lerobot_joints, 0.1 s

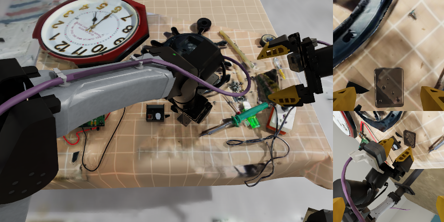R joints -12 101 84 -79 -55 25, 326 -238 199, 11 81 -57, -59 -41 -70, 89. L joints -50 128 103 -44 -3 -7, 337 -80 55, 27 -24 -93, -68 -74 -1, 60. Camera 44 -8 550, 49 0 -87, -1 -100 0
{"right_j1.pos": -11.8, "right_j2.pos": 100.7, "right_j3.pos": 83.9, "right_j4.pos": -78.7, "right_j5.pos": -55.2, "right_j6.pos": 25.2, "right_grip.pos": 96, "left_j1.pos": -50.2, "left_j2.pos": 128.4, "left_j3.pos": 103.3, "left_j4.pos": -44.3, "left_j5.pos": -2.9, "left_j6.pos": -6.9, "left_grip.pos": 65}

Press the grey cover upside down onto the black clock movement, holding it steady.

{"right_j1.pos": -11.8, "right_j2.pos": 100.7, "right_j3.pos": 83.9, "right_j4.pos": -78.7, "right_j5.pos": -55.2, "right_j6.pos": 25.2, "right_grip.pos": 95, "left_j1.pos": -50.2, "left_j2.pos": 129.1, "left_j3.pos": 100.5, "left_j4.pos": -41.1, "left_j5.pos": -2.7, "left_j6.pos": -7.6, "left_grip.pos": 66}
